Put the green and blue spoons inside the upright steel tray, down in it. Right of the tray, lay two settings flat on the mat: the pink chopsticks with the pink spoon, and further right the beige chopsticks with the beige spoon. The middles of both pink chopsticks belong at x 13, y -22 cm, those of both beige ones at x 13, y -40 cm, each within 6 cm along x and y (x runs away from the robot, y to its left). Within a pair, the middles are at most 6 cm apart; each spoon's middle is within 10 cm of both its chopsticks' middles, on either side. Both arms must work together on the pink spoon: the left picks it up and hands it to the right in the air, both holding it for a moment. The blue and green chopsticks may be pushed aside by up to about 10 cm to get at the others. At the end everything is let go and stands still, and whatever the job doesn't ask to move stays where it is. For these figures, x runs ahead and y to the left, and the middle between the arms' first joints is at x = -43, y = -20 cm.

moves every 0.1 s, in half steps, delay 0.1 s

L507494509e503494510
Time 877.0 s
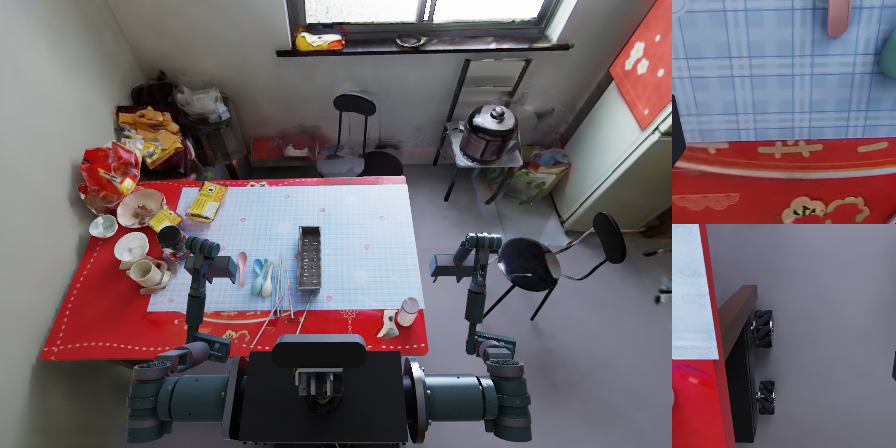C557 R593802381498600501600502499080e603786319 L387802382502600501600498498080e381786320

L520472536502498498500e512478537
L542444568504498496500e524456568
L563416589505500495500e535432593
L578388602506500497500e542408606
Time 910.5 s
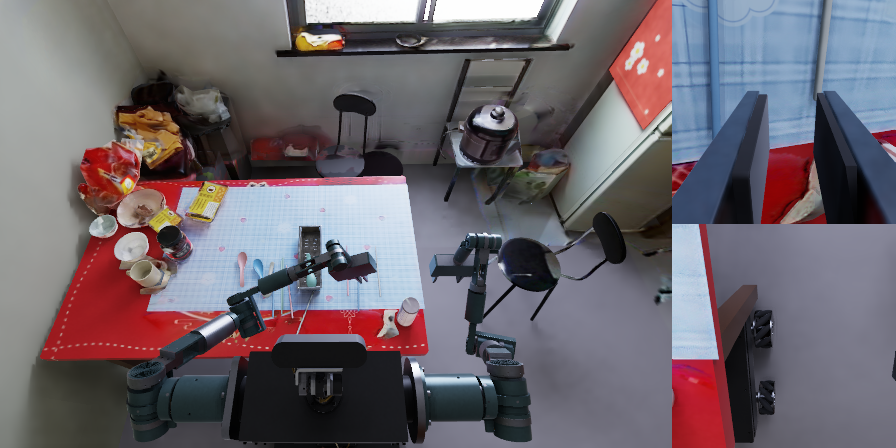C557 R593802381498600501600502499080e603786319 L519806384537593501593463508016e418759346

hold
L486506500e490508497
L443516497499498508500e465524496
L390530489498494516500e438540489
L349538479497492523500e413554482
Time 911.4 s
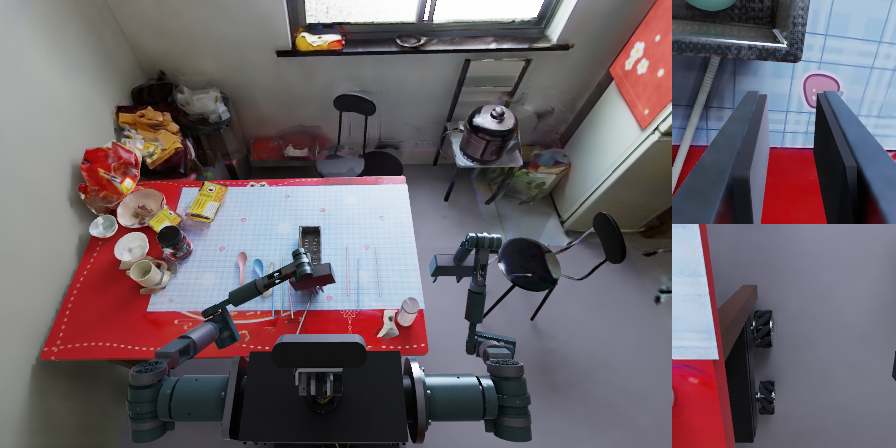C557 R593802381498600501600502499080e603786319 L472815376513599499598487515016e393772339

L362506460500494520500e423524465
L417502475499496512500e453514477
L469502490e483504492
L496500496
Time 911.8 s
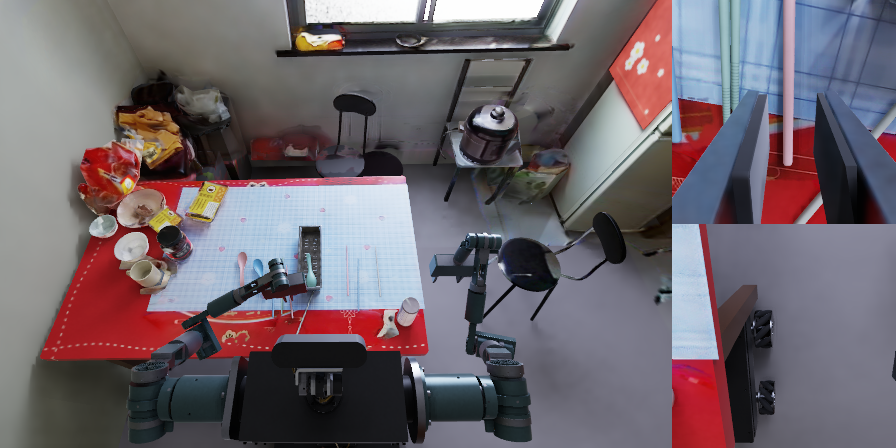C557 R593802381498600501600502499080e603786319 L448816370500600499598500519016e379777333

hold
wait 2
L502526502e508518481
L504574500e524550443
L503584492e526556433
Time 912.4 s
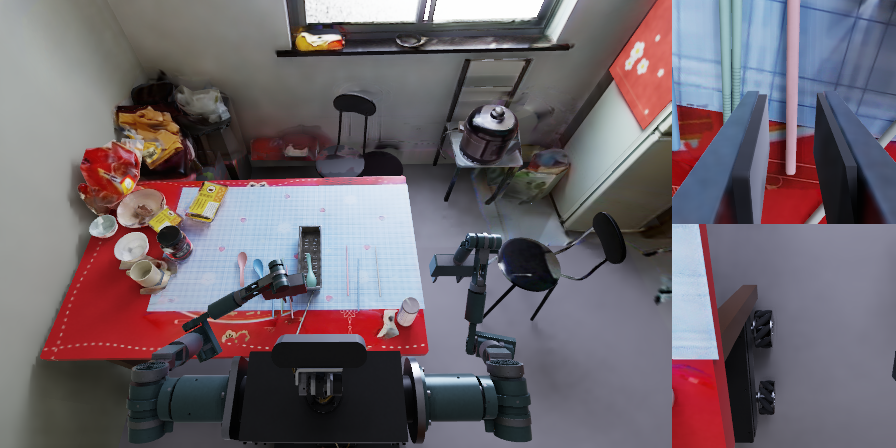C557 R593802381498600501600502499080e603786319 L447820370500600500598500519016e380779331

L503546488e514528462
L501510494
hold
hold
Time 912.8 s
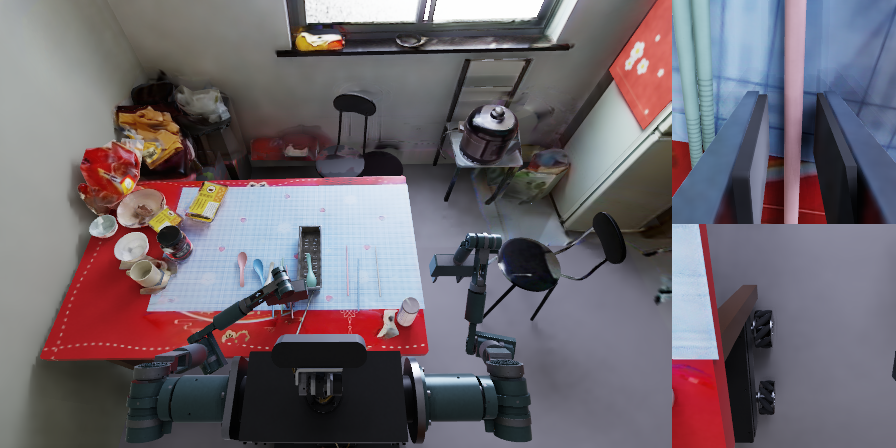C557 R593802381498600501600502499080e603786319 L448829369500600499598500519016e383785323

hold
L500502500
L500504500
L500504500
L500504500e514512484
L500506500e516514480
L504508496
L500506498
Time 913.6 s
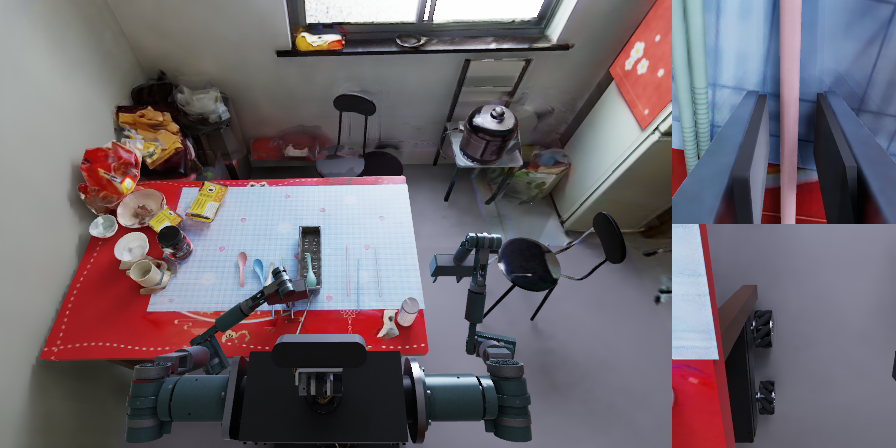C557 R593802381498600501600502499080e603786319 L448829369500600499598500519016e385787321

L500504500
L500500500
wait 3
L500500500500500500490
L500500500500500500490
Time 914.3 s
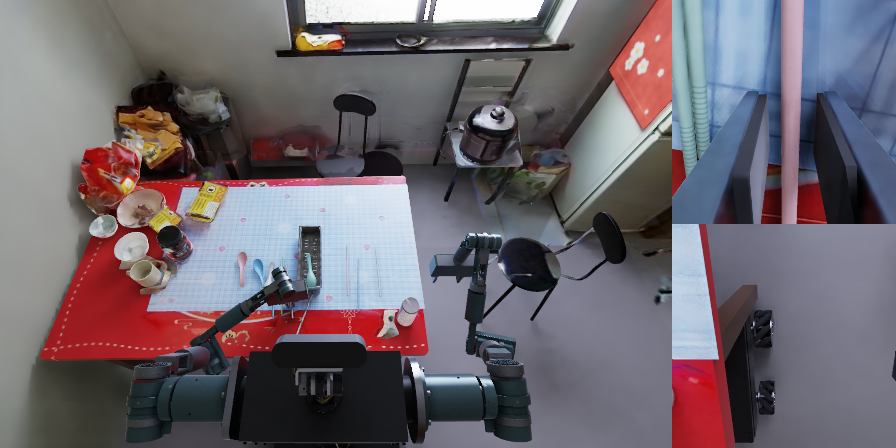C557 R593802381498600501600502499080e603786319 L448830369500600499598500519012e385787321

hold
hold
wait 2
L500474500
L500450500
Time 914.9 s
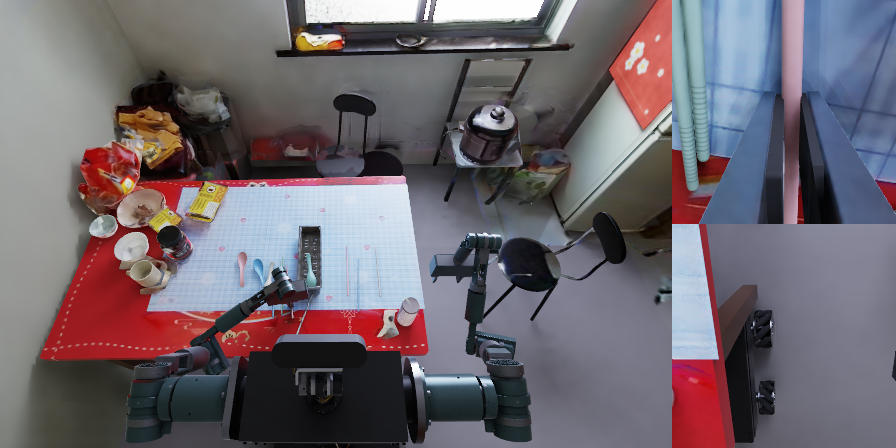C557 R593802381498600501600502499080e603786319 L448829369500600499598501519005e385787322

L519442508502506496500
L534442514501514492500
L547442523501518490500
L553442526503516490500e542476531
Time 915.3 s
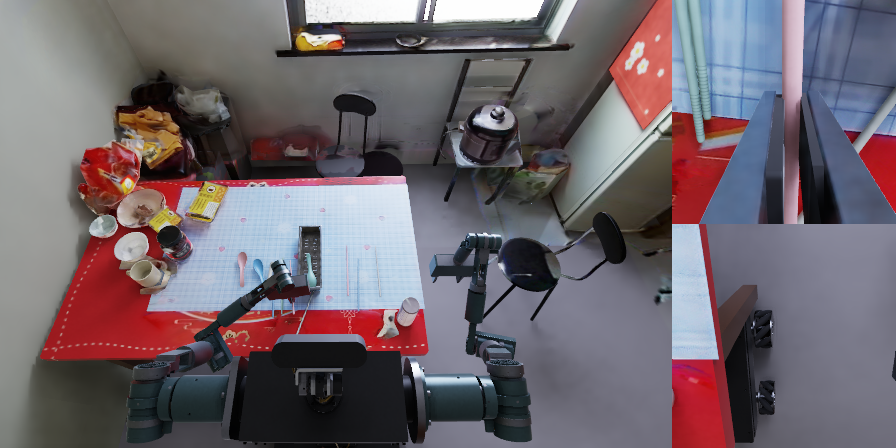C557 R593802381498600501600502499080e603786319 L452818370503600499599497512005e389784326

L558442528503516490500e544472535
L564442527501516490500
L536466518502508496500
L511490507
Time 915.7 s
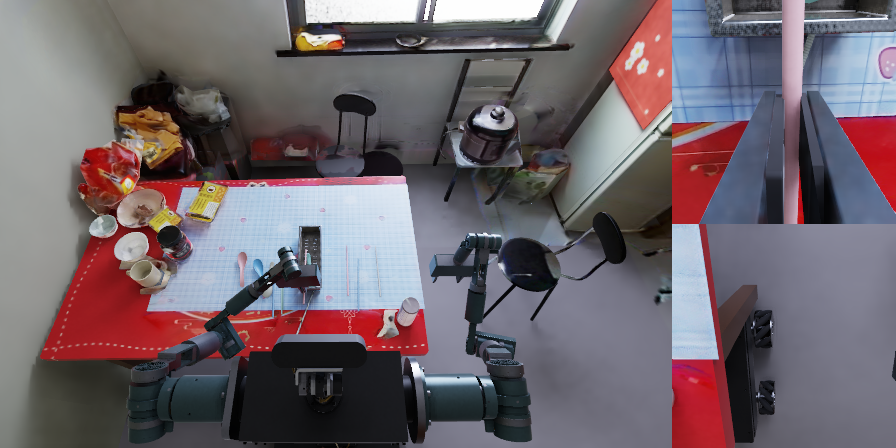C557 R593802381498600501600502499080e603786319 L464806376510599499599490501005e397778333

hold
hold
hold
L508502501e502498504
L529510509498502498500e513490511
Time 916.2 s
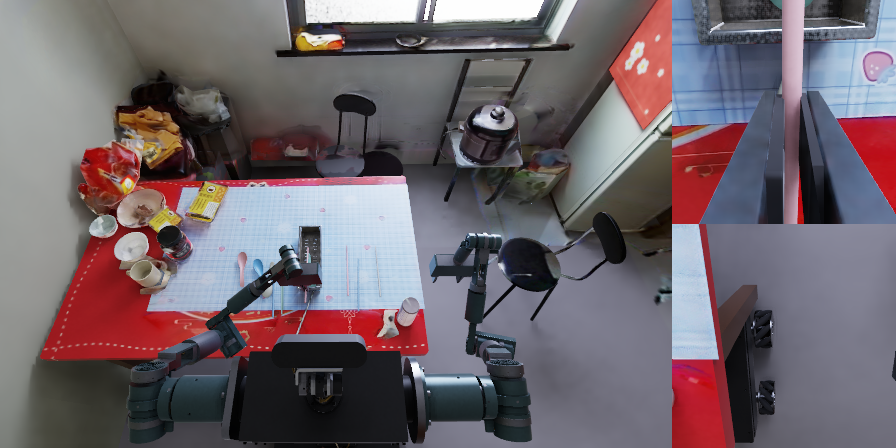C557 R593802381498600501600502499080e603786319 L465806376510599499599490500005e399777334

L554520516e526480517
L573528524498504498500e537470526
L584536527e544462529
L586538530e550454530
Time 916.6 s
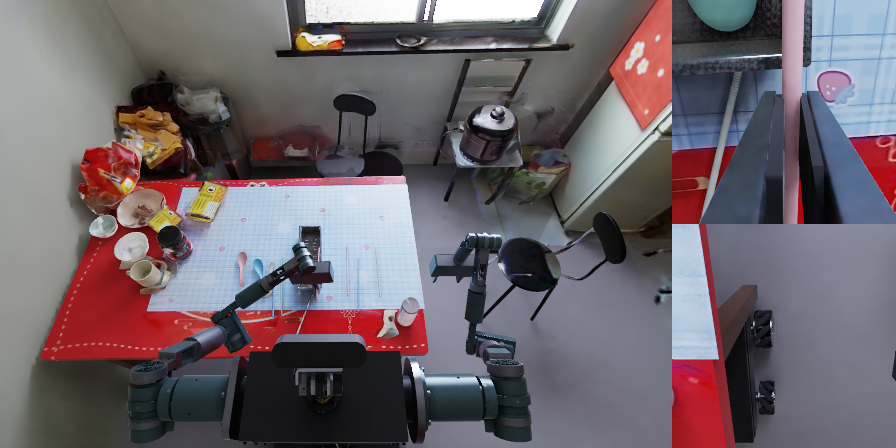C557 R593802381498600501600502499080e603786319 L477812380511599497599488499005e404773338

L582540533e554450530
L573538536e554448528
L558534535502498502500e549450523
L546526531e542456517
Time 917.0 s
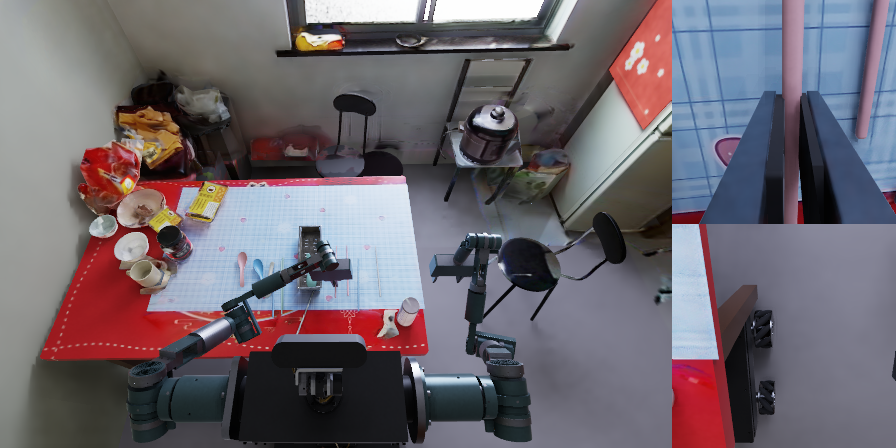C557 R593802381498600501600502499080e603786319 L493820387512599498599488499005e414764344

L531520525502498504500e534464512
L516512516e521478508
L505502507e506492503
hold
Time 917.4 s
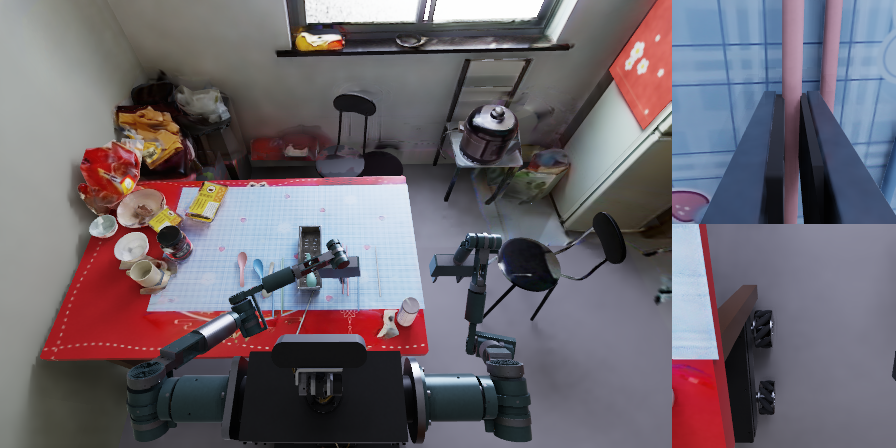C557 R593802381498600501600502499080e603786319 L499824391510599499600490500005e420757346

hold
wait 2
L502512500
L500524500
L500530498
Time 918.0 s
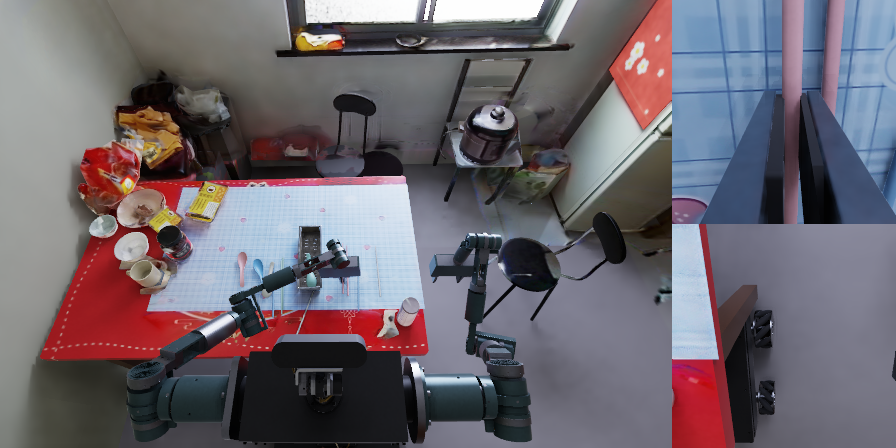C557 R593802381498600501600502499080e603786319 L499825392510599499599490500005e420757346

L500518498e506518485
L500508498e506516485
L504508498
L500506500500500500509
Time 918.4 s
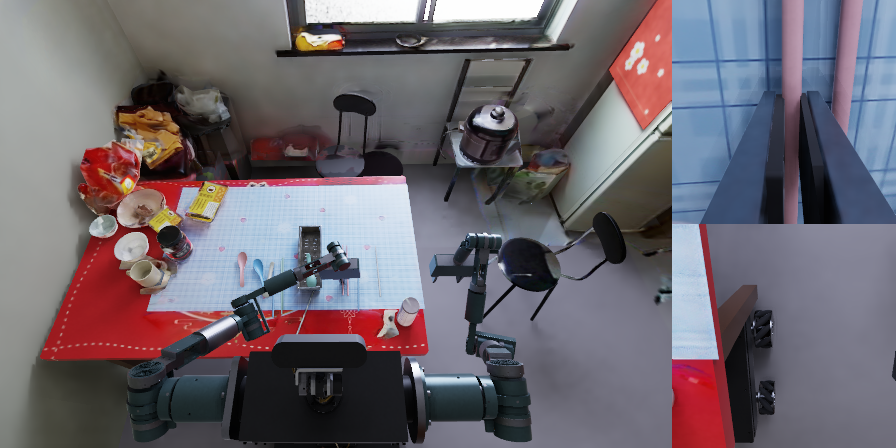C557 R593802381498600501600502499080e603786319 L499829392510600500600490500005e421759344

L500502500500500500509
hold
hold
hold
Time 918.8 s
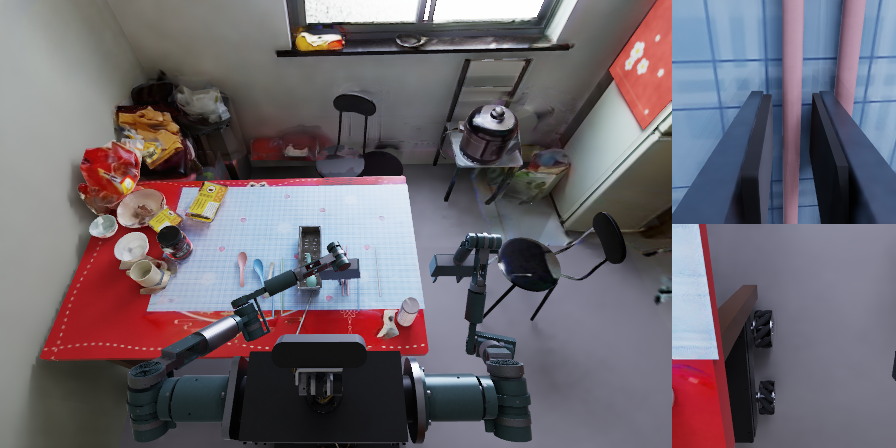C557 R593802381498600501600502499080e603786319 L499829392510600499600490500013e422760344

hold
L500474500
L500450500
L485444506500494502537
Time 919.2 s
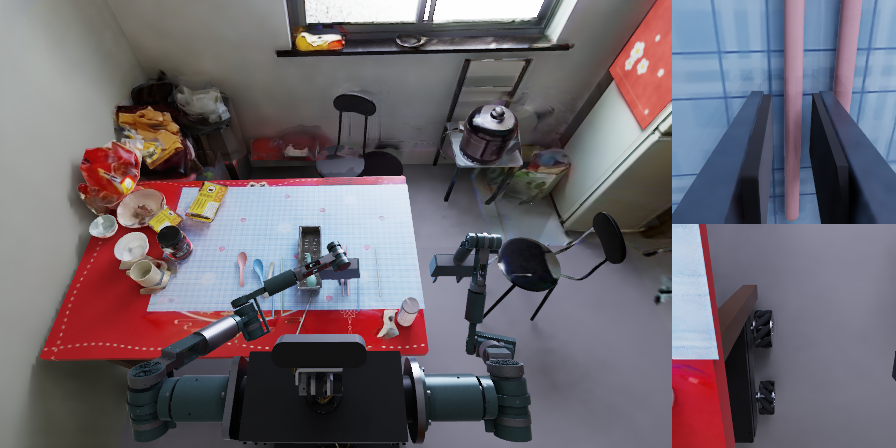C557 R593802381498600501600502499080e603786319 L499826391510600499600490500013e421759344

L469446510501490508537
L455446513501492510516
L450446516501492508500
L442446519499490508500
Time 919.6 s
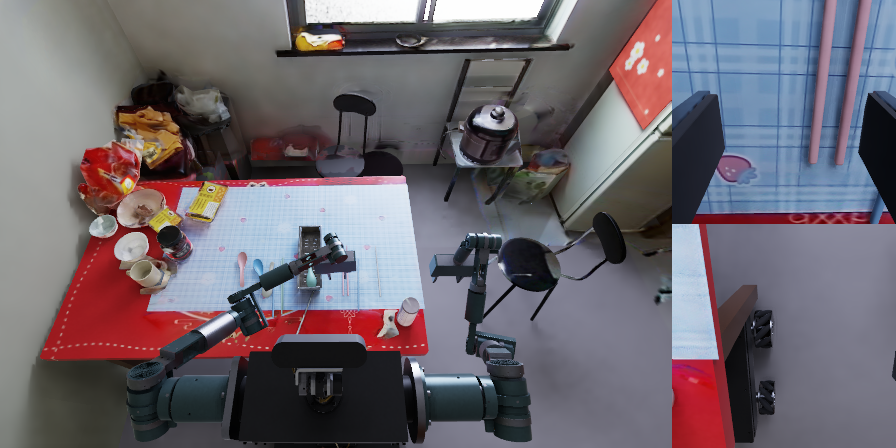C557 R593802381498600501600502499080e603786319 L492814393504600500600496505050e419756347

L440446519499490508500
L465468512500494504500
L491492505
hold
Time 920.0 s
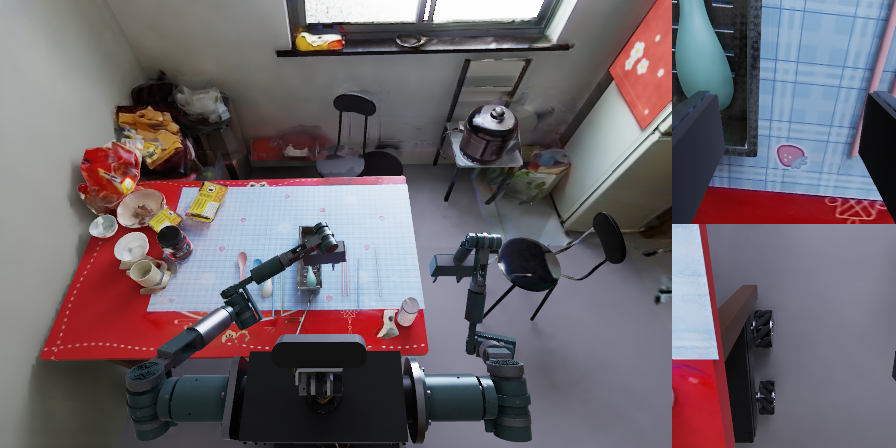C557 R593802381498600501600502499080e603786319 L482806396500600500599500511050e414754350

hold
L483506508e490502501
L435522530496500500500e456512505
L370542555494500501500e414520506
L309550573494498499500e375524502
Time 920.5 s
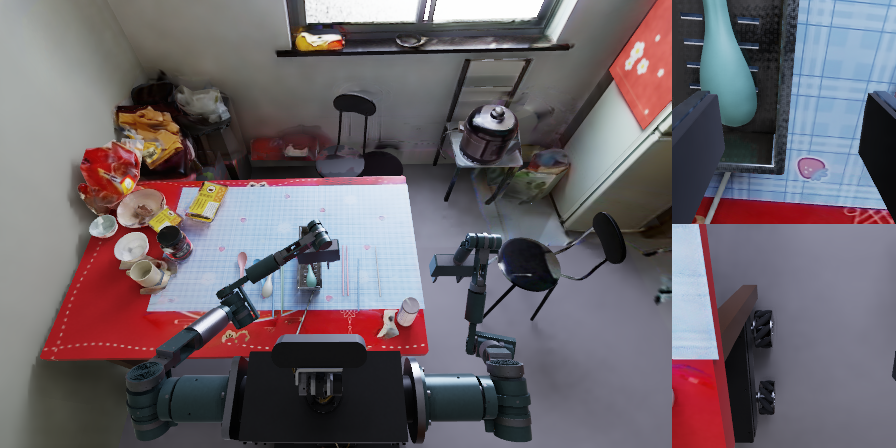C557 R593802381498600501600502499080e603786319 L474809400500600498600500510050e407755350

L267546575e352522493
L244534570e343512482
L243518558504498502500e348502473
L265500543506498501500e365494467
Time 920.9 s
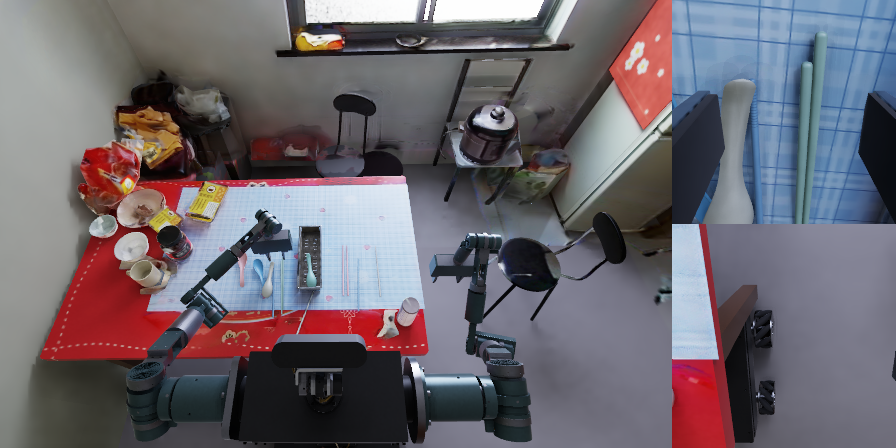C557 R593802381498600501600502499080e603786319 L426817415501600496600499510050e379758348

L312492526506498503500e398488470
L385490513e439490481
L456496503e477496493
L492500501
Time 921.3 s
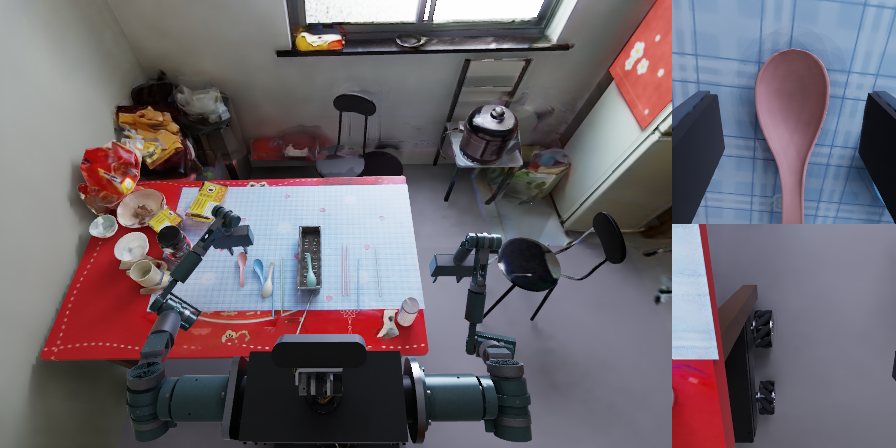C557 R593802381498600501600502499080e603786319 L393816420499600500599501511050e360757343

hold
hold
hold
R498500500500500500460
R498500500500500500460
